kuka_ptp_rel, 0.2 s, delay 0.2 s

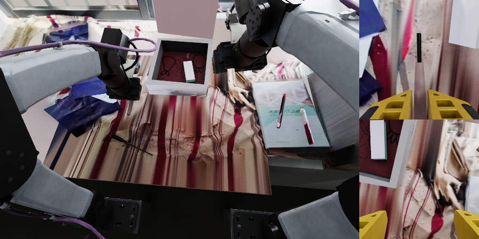R joints 18 101 89 -54 2 7, 400 -105 178, 39 9 -91, 19 -98 -1, 60. L joints -5 102 66 -42 -1 -5, 358 201 62, 22 -1 -98, -1 -100 1, 10. Camera 54 -5 571, 41 7 -91, 8 -100 -4

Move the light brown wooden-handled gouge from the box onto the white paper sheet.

R: PTP_REL {A1 1.59, A2 4.90, A3 3.79, A4 0.71, A5 0.43, A6 0.73}
R: GRIP(55.5)
L: PTP_REL {A1 0.11, A2 0.62, A3 -1.15, A4 1.90, A5 0.13, A6 -0.11}
L: GRIP(0.0)
